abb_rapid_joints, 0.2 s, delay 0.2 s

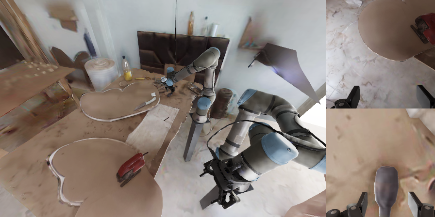R joints -139 -102 -122 -47 88 -86, 202 -749 50, 0 -1 -100, 60 -80 0, 66. L joints -45 -54 -110 -85 71 41, 379 371 430, 49 0 -87, 0 -100 0, 88. Camera 580 462 1005, -17 -69 -70, -97 23 0
T_ROB_R: MoveAbsJ [-139.0,-102.2,-122.1,-46.6,88.4,-86.3], vmax, fine, tool0;
T_ROB_R: g_MoveTo 66.0;
T_ROB_L: MoveAbsJ [-44.9,-54.4,-109.7,-84.6,71.4,41.0], vmax, fine, tool0;
T_ROB_L: g_MoveTo 87.6;

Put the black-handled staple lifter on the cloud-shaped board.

T_ROB_R: MoveAbsJ [-139.1,-105.1,-123.4,-42.6,88.4,-86.7], vmax, fine, tool0;
T_ROB_R: g_MoveTo 66.1;
